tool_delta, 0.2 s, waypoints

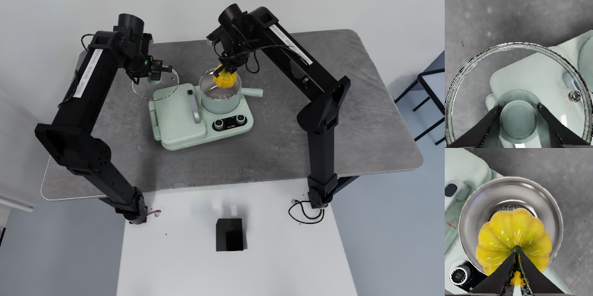R 7 579 595, -28 89 35, 71 -6 71, 3. L -236 576 569, 7 87 50, 99 1 -15, 30. Camera 816, -2 89 46, 100 2 0

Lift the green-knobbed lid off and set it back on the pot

R506501505500500501497 L502500499500501499470
